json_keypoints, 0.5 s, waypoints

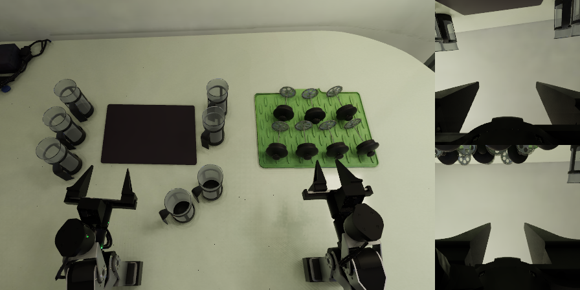R 245 -278 203, 99 5 -14, -4 100 3, 49. L 238 286 208, 100 -7 -6, 8 99 11, 88. Camera -4 6 867, 42 0 -91, -2 -100 -1
{"right": {"points": [126.7, -283.2, 218.8, 246.9, -312.1, 201.5, 244.1, -243.4, 203.5]}, "left": {"points": [118.3, 294.4, 214.8, 242.1, 338.9, 213.5, 233.5, 232.1, 202.0]}}

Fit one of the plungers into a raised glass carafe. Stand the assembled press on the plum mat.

{"right": {"points": [182.5, -247.2, 215.3, 275.4, -266.7, 134.2, 279.3, -200.3, 151.8]}, "left": {"points": [115.1, 289.1, 228.2, 237.6, 255.4, 194.4, 165.0, 177.0, 180.9]}}
